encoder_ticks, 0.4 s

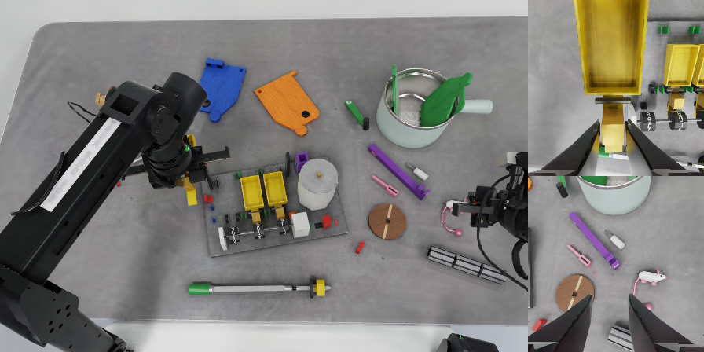R joints -15 54 60 -57 -18 -8, 257 -326 216, 59 10 -80, 1 -99 -12, 26. L joints -26 98 96 -82 1 -37, 295 163 189, 6 -3 -100, 19 -98 4, 16. Camera -1 2 866, 41 4 -91, 2 -100 -3
1872,2666,2727,1399,1848,1958,26,1750,3160,3141,1111,2058,1628,16

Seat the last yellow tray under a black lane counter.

1872,2666,2727,1399,1848,1958,26,1670,3187,3074,1222,2053,1545,0
